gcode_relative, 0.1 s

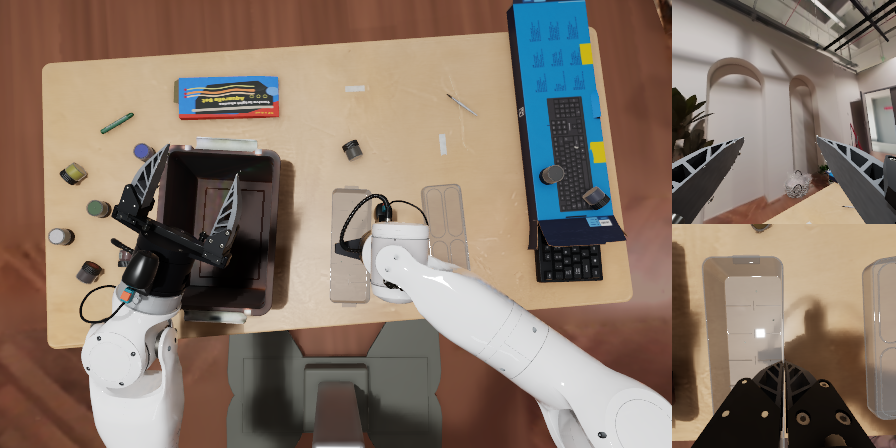R 466 -59 52, 11 6 -99, -3 -100 -6, 1. L 553 172 377, 85 -42 31, -42 -90 -5, 83. Camera 444 18 875, 9 -1 -100, 0 -100 1

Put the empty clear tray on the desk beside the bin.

T1 G91 G1 X0.5 Y-0.7 Z-3.3 A-1.0 B0.0 C0.3 S0.0
T2 G91 G1 X-5.5 Y5.5 Z-4.0 A0.1 B0.2 C0.1 S80.8
